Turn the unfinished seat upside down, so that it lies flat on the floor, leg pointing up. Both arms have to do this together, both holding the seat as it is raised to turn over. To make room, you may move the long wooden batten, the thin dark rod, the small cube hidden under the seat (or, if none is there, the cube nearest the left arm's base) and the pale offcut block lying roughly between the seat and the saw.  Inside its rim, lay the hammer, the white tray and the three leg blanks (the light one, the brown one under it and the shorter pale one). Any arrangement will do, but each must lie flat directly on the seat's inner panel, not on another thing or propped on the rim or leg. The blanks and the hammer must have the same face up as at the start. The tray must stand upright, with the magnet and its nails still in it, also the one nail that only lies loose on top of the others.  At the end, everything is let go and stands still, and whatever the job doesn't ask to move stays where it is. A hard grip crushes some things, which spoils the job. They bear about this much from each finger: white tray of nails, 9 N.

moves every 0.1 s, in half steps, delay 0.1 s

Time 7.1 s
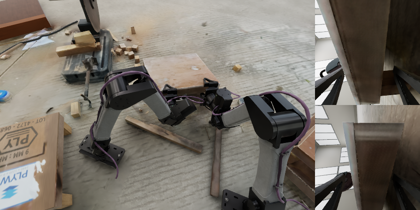C556 R565653384485521597502598479090 L515654375484520597500598480090

L504492501
hold
hold
hold
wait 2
R502498500502500499460 L498500500500498502460
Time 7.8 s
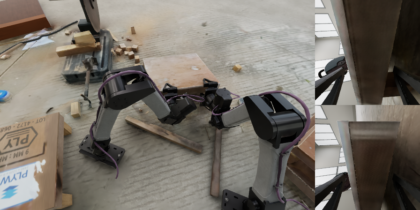C556 R565654384485522596502598478090 L515652376485520597503598480090

R500496500502500499460 L498500500500498502460
R500498500500500498460 L498500500500498502460
R500496500500500498460 L500500500500500500460
R500498500500500498460 L500498500500500500460
R500496500500500498460 L500498500500500500460
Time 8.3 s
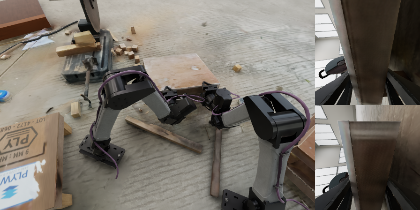C556 R565654384485522596502598478051 L515652376485520597502598480052

R502482500502498499490 L500486500500498498490
R502466500503498497490 L500474500503498497490
R501442502506498493490 L502454500506498493490
R501418502509498490490 L504436501507498489490
R503392503512496485490 L504422501512496486490
R503372505517496482490 L504408501515494483490
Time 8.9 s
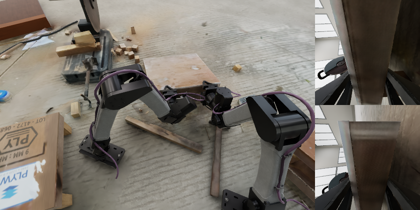C556 R565652383485524596503597476051 L515650376486522596503598478052

R500354508522494477490 L503398503520492478490
R499336512527492474490 L501390504524488477490
R497354514531492477490 L499400506526486480490
R495342513535492476490 L499394506528484478490
R493330513537490474490 L497386505531482475490
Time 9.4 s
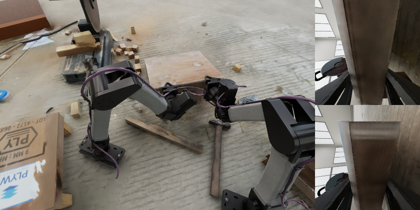C556 R566643383487529595510596472051 L516644375490525596510597476052

R493338513539490477490 L497390505530482479490
R493348511538490479490 L497394505532480481490
R493352504537490474460 L504408501527484476490
R492350498535490470460 L504416501526484471460
R496338493536490464460 L508416500528484464460
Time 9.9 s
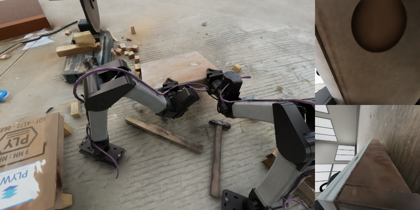C556 R566631385487524596518596478047 L517636375489519598517597483048

R500346494536492466460 L506420501525486467460
R502338486539492460490 L511420499526486461460
R505336481539494458490 L519426497525486457490
R502350484538492464490 L513430497524484463490
R503346478539492458490 L520432495525484459490
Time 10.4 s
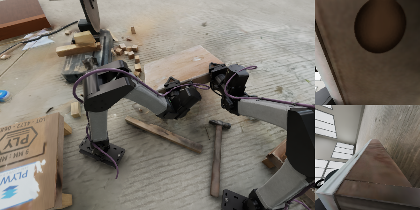C556 R567620383490523597532593482047 L521632374492515599531594488048

R505344472540492455490 L531438493526484455490
R504356476539492460490 L524438496522484460490
R506354468538492456490 L531440493521484456490
R507356463537492454490 L538444489520486454490
R509350455538494448490 L551446484522488448490
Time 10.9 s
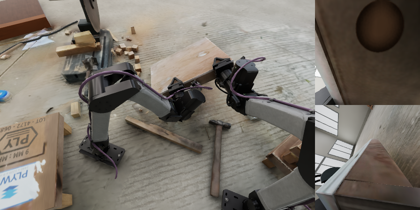C556 R570610380493519598547587486047 L526631372495511599547588493048

R513354448537494445490 L560448484520490445490
R514362444535496445490 L564454483516492444490
R512374443532496446490 L567458482514492446490
R510382443530496448490 L569464480511494447490
R510390445528496447490 L575468480509496447490
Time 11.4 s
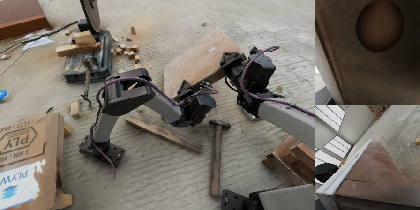C556 R575598374499515599569572490047 L539629367498506600569572497048

R512398445526498447490 L581472481509498449490
R513408448523498448490 L585476482507502448490
R513416450521498450490 L588480485505504450490
R511426455519498449490 L590484486502506451490
R513432458517500449490 L594488487500508451490
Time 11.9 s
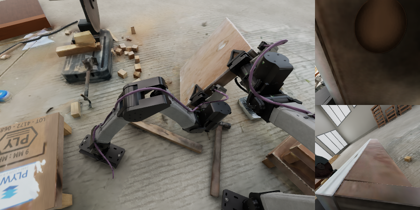C556 R580590367504511599586550491047 L553630362499503600586550500048

R514442462515500450490 L596492489498508450490
R515448465513500450490 L599494490498510452490
R514448469510500451490 L601488493496514451490
R511446472508500451490 L601482493494516451490
R505446479506500452490 L597478494493516453490
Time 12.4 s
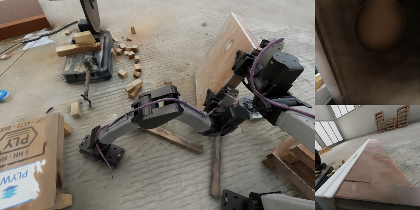C556 R583586364508510599596525490047 L568632359499503600597525500048

R500446484505500450490 L594476497491516452490
R485458492502496451490 L579482499489514452490
R469470498500494451490 L565492504488514451490
R451488504501490455490 L541508508489510456490
R444500510502488461490 L525518515489508462490
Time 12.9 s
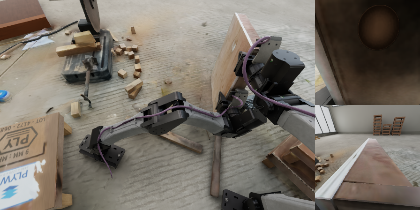C556 R584586364514512598599500485047 L580633357504505600600501496048

R457502508502488469490 L523518516491510471490
R467510508502490476490 L523526514489512477490
R475518508501492480490 L526532513490512481490
R480518507501492482490 L526534513490512483490
R484522506500492485490 L524536510491512485490
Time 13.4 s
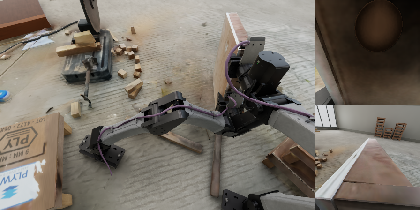C556 R577587365513511599599488488047 L580635358502506600599488498048

R486526507499492487490 L525540508491512487490
R488524505499492489490 L525538508490514489490
R488526507499492489490 L525540508492512490490
R490530508496494491490 L525544508492514492490
R490532508496494491490 L525546508492514492490
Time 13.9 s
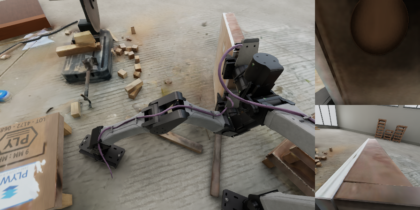C556 R574588365513510599598484489047 L579636358502507600599484499048

R492536508496494493490 L523548506489514493490
R492538506496494493490 L523552506489514493490
R494540507495494495490 L523554506491514496490
R498538508495494497490 L525552506490514498490
R502536509495496497490 L525550506490516498490
